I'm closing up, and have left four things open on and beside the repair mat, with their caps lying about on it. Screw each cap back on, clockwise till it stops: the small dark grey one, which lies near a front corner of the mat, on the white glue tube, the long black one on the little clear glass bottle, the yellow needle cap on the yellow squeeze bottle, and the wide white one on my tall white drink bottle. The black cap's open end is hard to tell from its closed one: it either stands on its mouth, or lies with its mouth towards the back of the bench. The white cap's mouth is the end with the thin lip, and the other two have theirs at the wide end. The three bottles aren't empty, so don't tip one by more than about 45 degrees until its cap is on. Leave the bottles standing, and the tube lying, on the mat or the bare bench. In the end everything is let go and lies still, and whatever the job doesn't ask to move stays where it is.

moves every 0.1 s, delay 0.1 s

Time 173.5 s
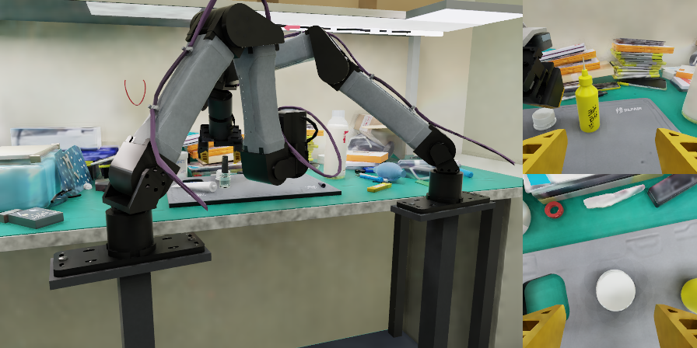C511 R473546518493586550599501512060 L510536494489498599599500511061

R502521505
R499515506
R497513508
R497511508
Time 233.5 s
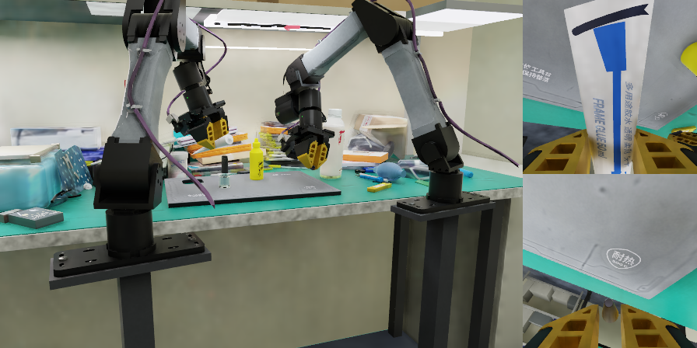C511 R529546495496588453579532552011 L475531494538592496559479578024

R492454501505484522500 L546473494498505474490
R491452500506482525500 L553476494496505471490
R491450500507480527500 L557479494495506469490
R491451499507480527500 L556484494493505468490
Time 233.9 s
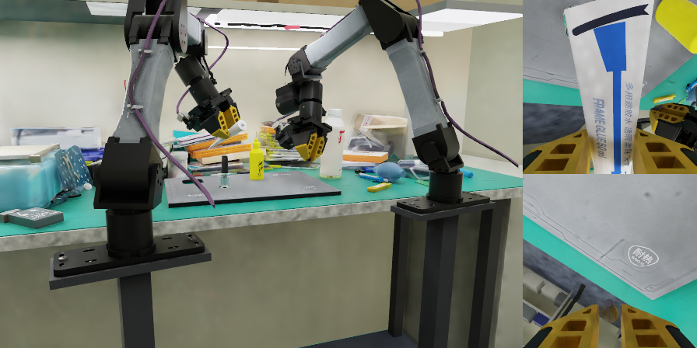C511 R527541494488587453565543563011 L484524494556583494555469577024

R490452499508480527500 L554485495492504468490
R491454499508480527500 L550488497491503468490
R491454499509479528500 L548491499490502468490
R491455499510479528500 L545499499488501469490
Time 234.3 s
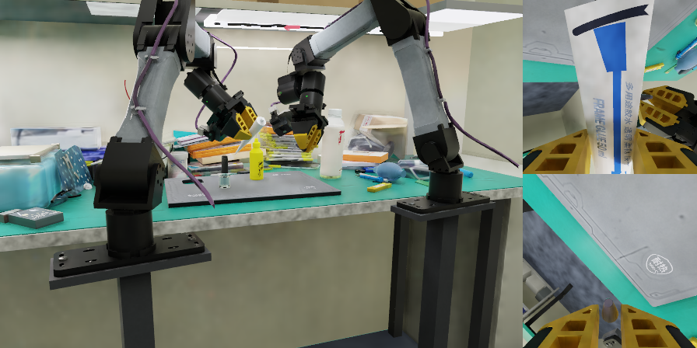C511 R524535493480586452543551574011 L496524493574566486549463579024

R491455499510479528500 L543505500487500470490
R491456500511480528500 L535515500486499473490
R491457500512481529500 L528522500487498477490
R493461501510485524500 L520516501491498482490
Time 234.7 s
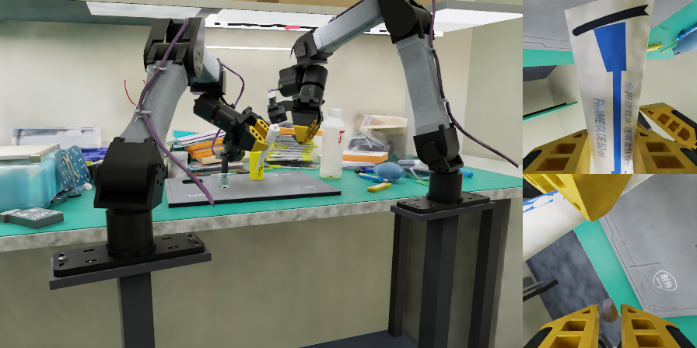C511 R521530492473583451518554582011 L505531493586546477540467585024

R492462501511485525500 L515505500496499486490
R491464502512484526500 L513495499499499489490
R490463502514482528500 L511490499501500491490
R490462502515481530500 L511491499501500492490
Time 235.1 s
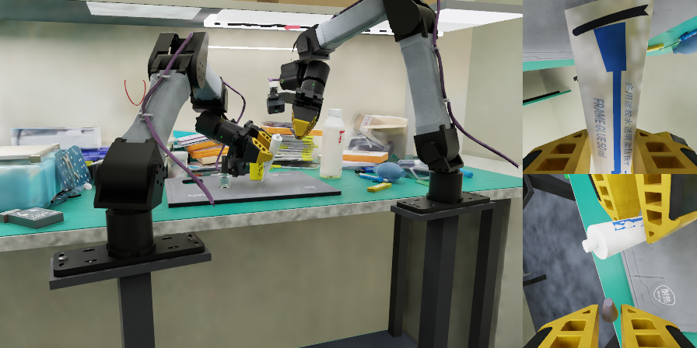C511 R519527491468580450497552585011 L507536494589539476537469588024

R490463501516481531500 L510492498500500492490
R490466500516481531500 L510492498500500492490
R491468500516481530500 L509493498500500493490
R491470500516480530500 L507496499499499495490
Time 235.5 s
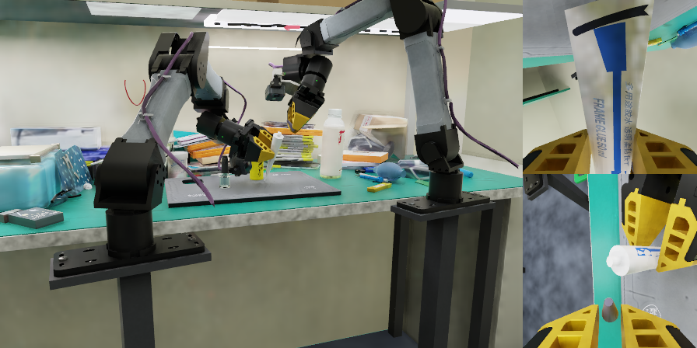C511 R517523490460577450472542587011 L508535494590536476536467587024

R491471500516480530500 L503498499499499497490
R491472499516480530500
R492472498517481531500 L499498501
R492472498517481531500 L499498501
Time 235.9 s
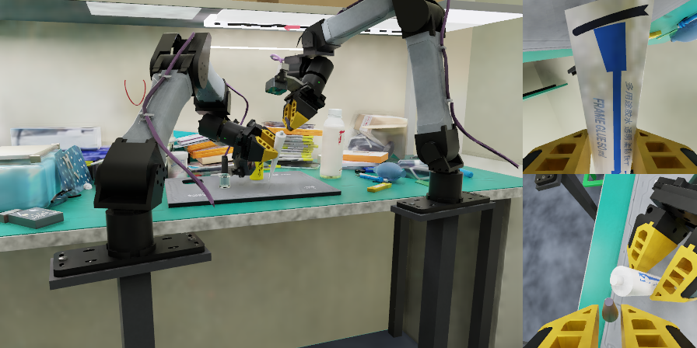C511 R514522489455573449450527582011 L509534493592532476535466587024

R492473498518481531500
R491473499518481531500
R492475499519481531500 L499498501
R492477498519481531500 L499498501
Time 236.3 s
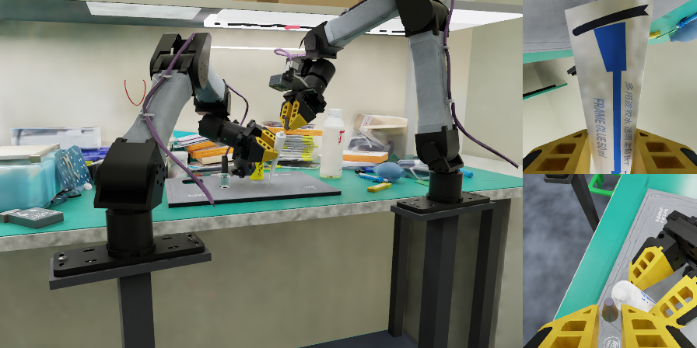C511 R513522488450569447433508574011 L510534493592532476535466587024

R493478498519481531500 L499498500
R493479498519482531500 L499498500
R494477500516486526500 L499498500
R495478500516487525500 L499497500
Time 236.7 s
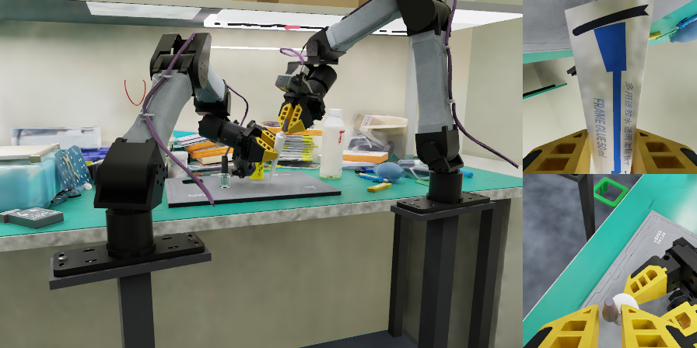C511 R511523487446564446422487561011 L509535493592532476534467588024

R494479499515487525500 L499496501
R496481498514489523500 L500496501
R496480500511492519500 L500495501
R497479502510495515500 L501495501
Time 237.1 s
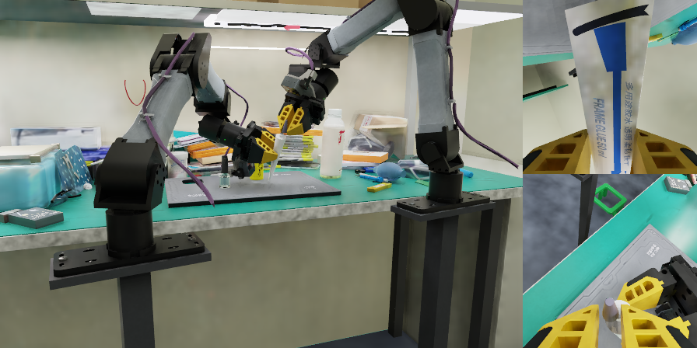C511 R510523486443561444419471551011 L509535493591533476535467588024

R497479503508497512500 L501495501
R498479502507498511500 L501495501
R498479502506499510500 L500495501
R498479502506499509500 L500495501
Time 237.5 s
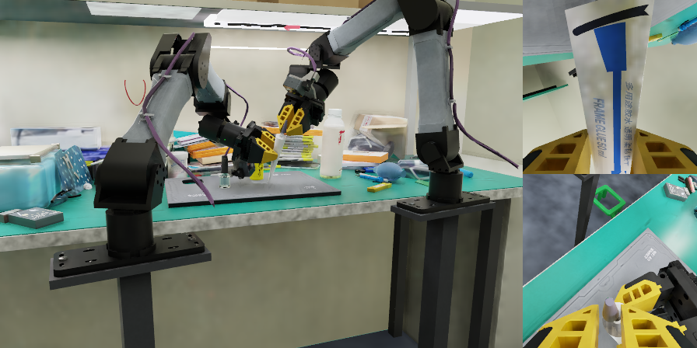C511 R510523486443560445419467548011 L509535493591533476535467588024

R499480502505500508500 L500496500
R499484501504500506500 L500497500
R499490501502500504500 L500497500
R499497501 L500498500
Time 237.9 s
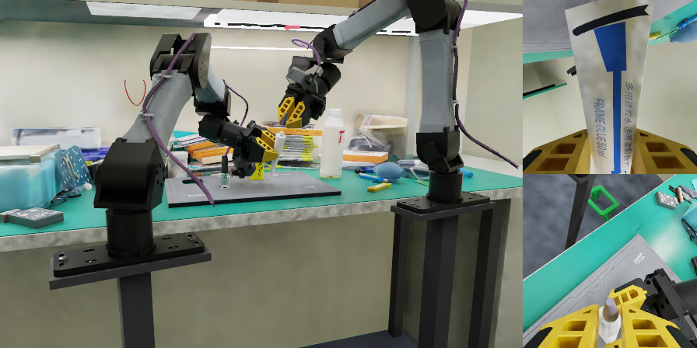C511 R510518485439559447421459545011 L510535493592532476534466588024

L500498500
hold
hold
hold
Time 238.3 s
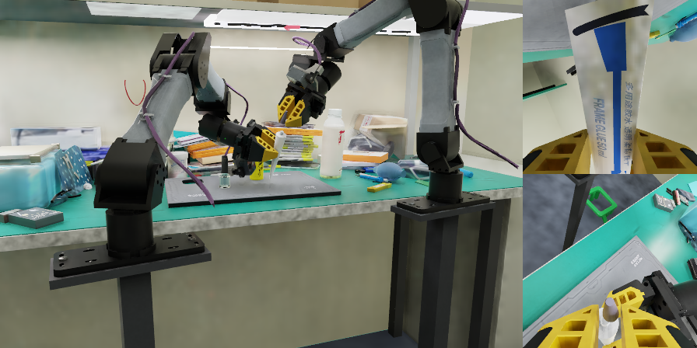C511 R510518485438558447421457545011 L510534493592532477534466587024

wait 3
R500504501501501498500
R500507502503502496500
R500510502504504494500
R501513502506505492500
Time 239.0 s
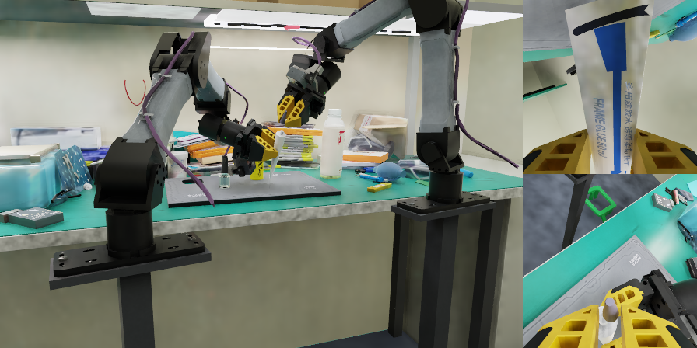C511 R509518486438559448422457545011 L510534494592532477534466587024

R502514502505504493500
R501512501504503495500
R501510502503502496500
R501510502502501497500
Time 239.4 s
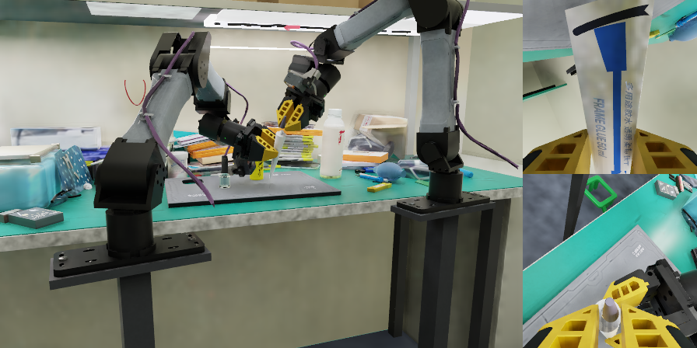C511 R509521487439562451422459547011 L510534494592532477534466587024

R501511502502501497500
R501512502502501497500
R501512501501501496500
R501511501501501496500
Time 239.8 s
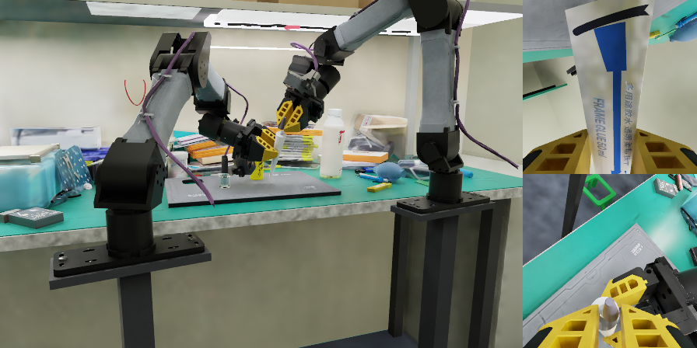C511 R509521488438562452422458546011 L509534493592533477535466587024

R501511501501501496500
R501511501501501496500
R501511501501501496500
R501511501501501496500
R501510501501501496500
R501509501501500496500
R501507500 L500498500
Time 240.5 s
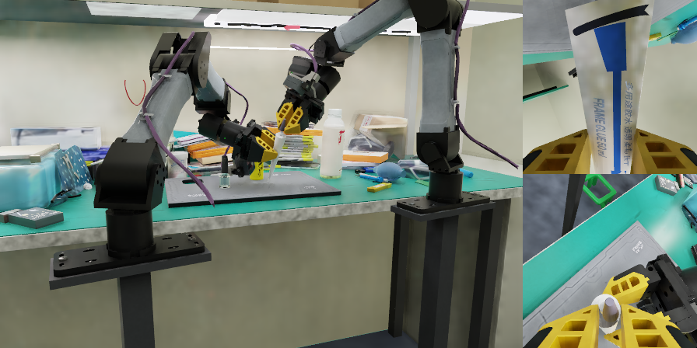C511 R509522488438563453422459547011 L509535493591534476535466587024

R501507500 L501498500
R501506501 L501497500
R501505501 L501497500
R501505501 L501497501
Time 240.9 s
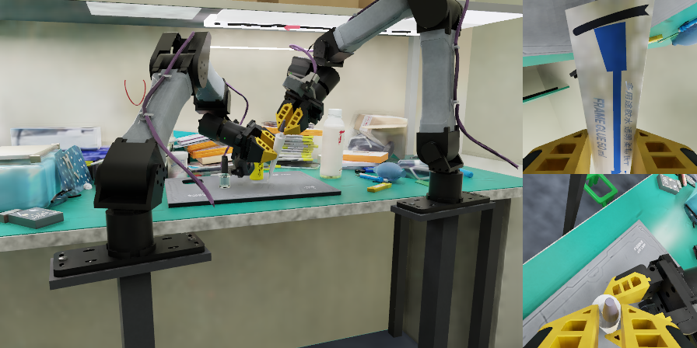C511 R509523487439564453421459546011 L509535493591535476536466587024

R502503502 L502496500
R502501503 L502497500
R502497500
R502497500
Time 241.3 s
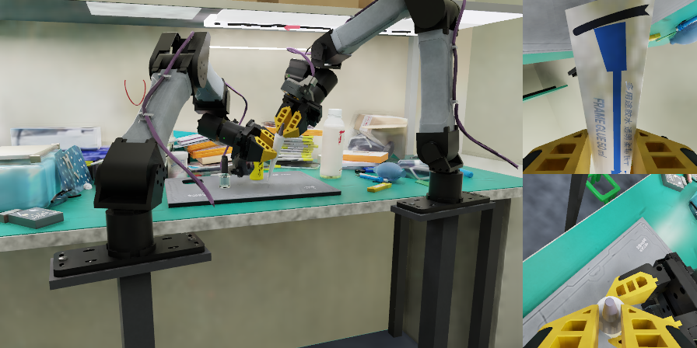C511 R508525488441565453420460545011 L509534494591533477535467588024

R502497500
R502497500
R502497500
R502497500
R502497500
R502497500
R502498500
R501498500
hold
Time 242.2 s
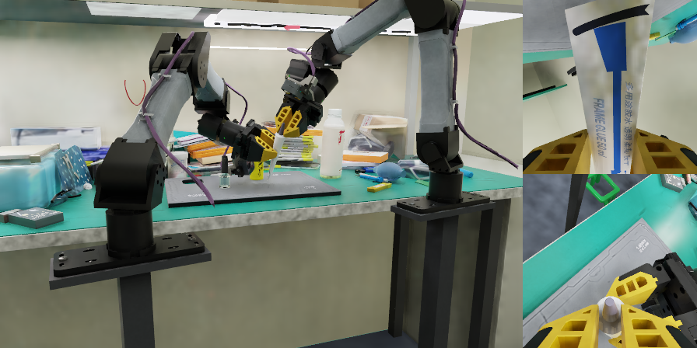C511 R509524488440565453420460546011 L509534494591533477534466588024

hold
hold
R500499500500501500516
R500499500500501500516
R499499501501500501510
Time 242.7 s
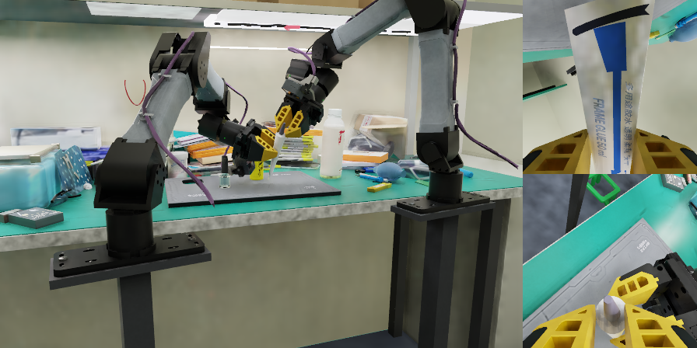C511 R509524487441565452420461546021 L509534494592532477534466587024

R497498501 L499502499
R497498501 L499503499
R497498501 L499503499
R497499501 L499503499
R497499501 L499503499
R497499500 L499503499
R498499501 L499503499
R498498500507501497500 L499503499
R498497499513503493500 L499503499
R498497500518504489500 L499503499
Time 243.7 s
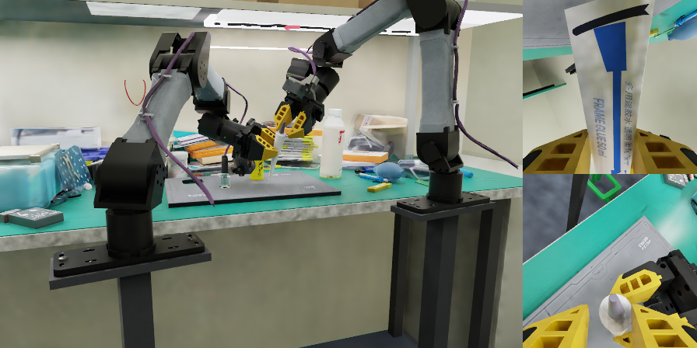C511 R510524488442568455420461545026 L509533494592532477534466588024

R499497500520505487500 L499503499
R499498500520505486500 L499503500
R499497501520506486500 L500503500
R499496502521506486500 L500503500
